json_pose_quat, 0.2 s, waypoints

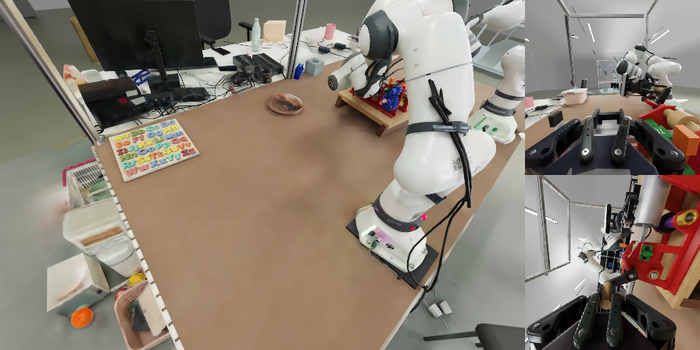R 285 -192 255, -9 100 4, 17 5 -98, 20. L 470 -101 229, -13 -99 0, -99 13 -3, 45. Camera 4 1086 669, 47 -45 -76, -62 -78 7
{"right": {"position": [0.285, -0.192, 0.255], "rotation": [0.719, -0.688, -0.092, -0.029], "gripper": 0.020}, "left": {"position": [0.470, -0.101, 0.229], "rotation": [0.523, 0.459, -0.537, 0.476], "gripper": 0.045}}

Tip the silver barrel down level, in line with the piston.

{"right": {"position": [0.279, -0.191, 0.250], "rotation": [0.717, -0.690, -0.096, -0.024], "gripper": 0.000}, "left": {"position": [0.470, -0.101, 0.225], "rotation": [0.521, 0.468, -0.529, 0.480], "gripper": 0.005}}
